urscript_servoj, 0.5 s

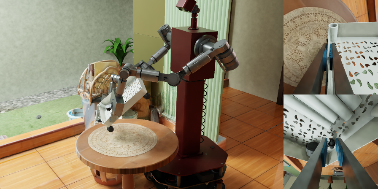R joints 145 -99 38 28 35 -64 9, 515 -219 -45, 21 8 -97, -39 92 -1, 17. L joints -143 -103 125 -45 -28 78 -27, 568 141 123, 17 -28 -95, -12 -96 26, 4. Camera 950 1678 847, -32 -88 -34, -94 34 0
servoj([2.5374, -1.7246, 0.6613, 0.4932, 0.6159, -1.1243, 0.1547]) # right
rq_move(195) # right
servoj([-2.4996, -1.7908, 2.1749, -0.7776, -0.4969, 1.3672, -0.4658]) # left
rq_move(241) # left

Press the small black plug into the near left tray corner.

servoj([2.5534, -1.7770, 0.6515, 0.3295, 0.6449, -1.0182, 0.1001]) # right
rq_move(214) # right
servoj([-2.4887, -1.7920, 2.1775, -0.7912, -0.4945, 1.3683, -0.4689]) # left
rq_move(255) # left
